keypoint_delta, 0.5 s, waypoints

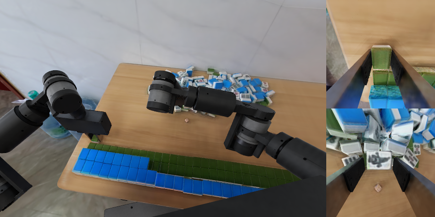R 111 538 436, 35 85 38, 93 -29 -21, 49. L -267 571 290, 0 100 0, 99 0 -14, 28. Base. Head -12 52. Camera 589, 1 79 61, 100 -1 0

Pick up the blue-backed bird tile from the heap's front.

R501502501513496497487504503 L500502500521500498478500504 B500500500 E500500
